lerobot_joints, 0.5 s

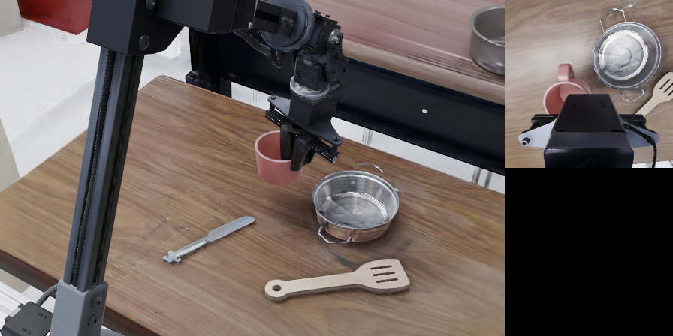R joints 3 25 7 6 56 11, 363 31 91, 0 8 -100, -21 -97 -8, 8. Camera -173 -265 589, 64 42 -64, 55 -83 0
{"j1.pos": 2.6, "j2.pos": 24.7, "j3.pos": 6.9, "j4.pos": 6.0, "j5.pos": 56.2, "j6.pos": 11.3, "grip.pos": 14}

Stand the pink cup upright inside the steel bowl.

{"j1.pos": -6.8, "j2.pos": 27.6, "j3.pos": 2.9, "j4.pos": 6.2, "j5.pos": 56.4, "j6.pos": 10.5, "grip.pos": 0}
